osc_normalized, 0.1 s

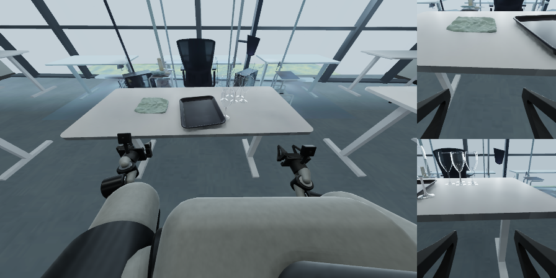R 436 -334 58, 100 0 1, -1 -100 0, 71. L 456 396 63, 96 9 -27, 9 -100 -1, 89. Base. Camera 65 59 505, 69 -1 -72, -1 -100 0

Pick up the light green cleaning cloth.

[0.000, 0.000, 0.044, 0.000, 0.000, 0.000, -0.60, 0.000, 0.000, 0.044, 0.000, 0.000, 0.000, -0.99, 0.000, 0.000, 0.000]
